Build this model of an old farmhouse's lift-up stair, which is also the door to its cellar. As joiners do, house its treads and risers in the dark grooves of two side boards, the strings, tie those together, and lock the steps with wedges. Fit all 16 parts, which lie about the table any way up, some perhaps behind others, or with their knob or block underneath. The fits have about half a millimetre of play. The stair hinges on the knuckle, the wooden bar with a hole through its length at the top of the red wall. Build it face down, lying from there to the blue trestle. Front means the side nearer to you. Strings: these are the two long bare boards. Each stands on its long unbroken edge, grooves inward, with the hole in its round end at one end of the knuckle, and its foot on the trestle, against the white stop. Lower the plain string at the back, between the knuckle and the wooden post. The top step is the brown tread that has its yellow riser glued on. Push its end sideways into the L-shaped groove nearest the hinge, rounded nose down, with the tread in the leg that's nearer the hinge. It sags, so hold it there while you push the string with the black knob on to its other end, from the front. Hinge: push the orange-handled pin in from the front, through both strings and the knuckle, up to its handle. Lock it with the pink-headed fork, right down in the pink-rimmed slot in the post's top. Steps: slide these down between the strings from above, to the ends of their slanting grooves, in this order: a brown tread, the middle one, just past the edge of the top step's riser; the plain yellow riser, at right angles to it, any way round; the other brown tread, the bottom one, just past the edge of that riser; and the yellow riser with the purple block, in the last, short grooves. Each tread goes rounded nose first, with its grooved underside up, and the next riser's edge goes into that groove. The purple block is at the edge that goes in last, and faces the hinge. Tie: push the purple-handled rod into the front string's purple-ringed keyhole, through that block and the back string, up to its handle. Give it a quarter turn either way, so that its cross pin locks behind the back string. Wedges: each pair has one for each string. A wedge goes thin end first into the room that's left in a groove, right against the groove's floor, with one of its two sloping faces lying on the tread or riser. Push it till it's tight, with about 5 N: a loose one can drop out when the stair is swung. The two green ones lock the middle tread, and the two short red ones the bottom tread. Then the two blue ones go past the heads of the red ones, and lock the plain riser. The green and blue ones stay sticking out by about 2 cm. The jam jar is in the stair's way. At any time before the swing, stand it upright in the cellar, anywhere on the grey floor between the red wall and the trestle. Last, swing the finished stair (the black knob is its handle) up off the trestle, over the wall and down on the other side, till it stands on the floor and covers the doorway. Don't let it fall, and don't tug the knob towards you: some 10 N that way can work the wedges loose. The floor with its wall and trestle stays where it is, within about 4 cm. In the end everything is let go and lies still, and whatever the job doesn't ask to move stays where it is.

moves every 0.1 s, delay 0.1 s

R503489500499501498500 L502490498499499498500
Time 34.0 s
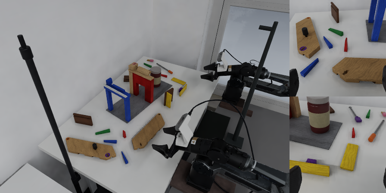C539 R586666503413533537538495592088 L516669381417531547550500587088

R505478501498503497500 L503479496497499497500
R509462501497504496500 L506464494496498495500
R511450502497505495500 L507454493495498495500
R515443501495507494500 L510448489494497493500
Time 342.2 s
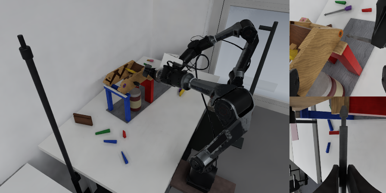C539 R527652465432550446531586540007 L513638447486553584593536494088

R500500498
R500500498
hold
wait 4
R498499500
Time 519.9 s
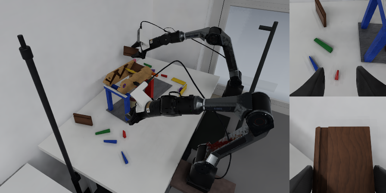C539 R482649533416548525499452588063 L488653399438561549556491582032

R497486500506500507490 L484494489495495510500
R497488501505501506490 L484494489495495510500
R497488501505500506490 L484493489495495510500
R497488501505500506490 L484493490495495511500
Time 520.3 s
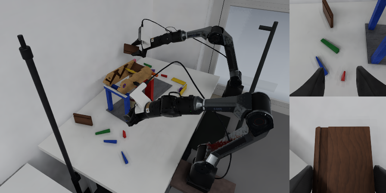C539 R482645532414544526500448586063 L486653397435561546554494584032

R496491502505500505490 L486493492495496510500
R496494502504501505490 L487493493496497509500
R495497502502501504490 L488492494496498509500
R495498502502501504490 L488491494497498509500
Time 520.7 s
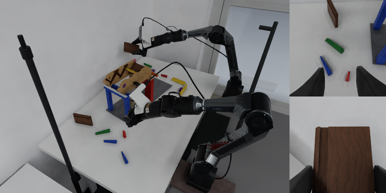C539 R483643532413542527499446584063 L485654396434561543552496585032

R495497503502501504490 L489491494497498509500
R495497503502501504490 L488491494497498509500
R495497502502501504490 L488491494496498509500
R495497502502501504490 L488491494496498509500
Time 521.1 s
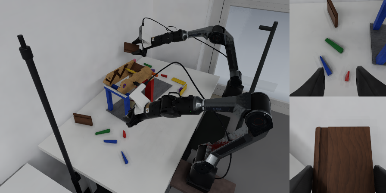C539 R483643532413542527499446584063 L485654396434561543552495586032

R495497503502501504490 L488491494496498510500
R495497503502501504490 L489490495497498510500
R495497503502501504490 L489490495497498510500
R495497503501501504490 L489490495497499509500
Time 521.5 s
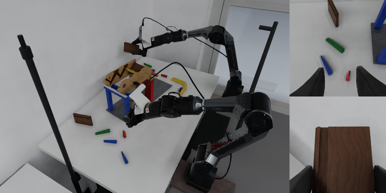C539 R483643532413542526499446584063 L485654396433561543551496586032

R495497502501501504490 L488489495497499509500
R495497503502501504490 L488489495497499509500
R495498503502501504490 L488490494497498509500
R495498503502502504490 L488490494496498509500
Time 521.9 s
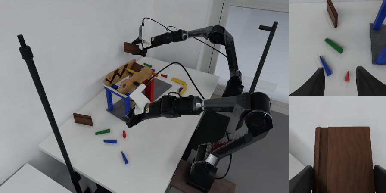C539 R482643531413542526499446584063 L485654397434561544552495585032

R496498503502502504490 L488490493496498509500
R496498503502502504490 L488490493496498509500
R496498503502502503490 L488489494497498509500
R495497503502501503490 L488489494497498509500
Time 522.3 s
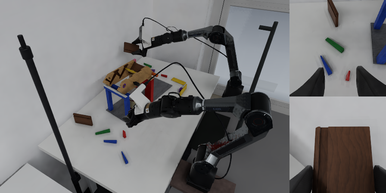C539 R483643532413542526500446584063 L485654396433561543552496586032

R495497503502501503490 L488489494497498509500
R495497503502501503490 L488489494497498509500
R495497503502501503490 L488489494497498509500
R495497502502501503490 L488489495497498509500
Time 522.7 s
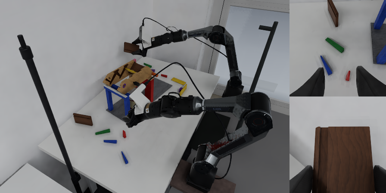C539 R483643532413542527500446584063 L485654396433561543552497586032

R495497502502501503490 L489489495498499509500
R495497502502501503490 L492491497499499507500
R495497502502501503490 L493492498499499506500
R495497502502501504490 L493493497499498505500
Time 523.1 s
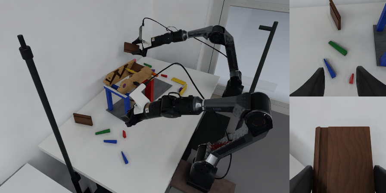C539 R483643532413542527500446584063 L484653396431559542552499586032

R495497502502500504490 L493494497499498505500
R495497502502500504490 L494493497499499505500
R495497502502500503490 L494493498499499505500
R495497502502501503490 L494493498499499505500
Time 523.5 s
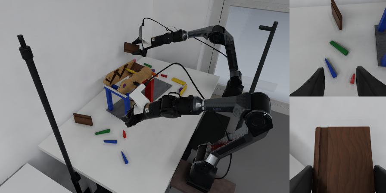C539 R483643532413542527500446584063 L483653395431559541551499586032

R495497502502501504490 L494493498499499505500
R495497502502501503490 L494493498499499505500
R495497502502501503490 L494493498499499505500
R495497503502501503490 L494493498499499505500
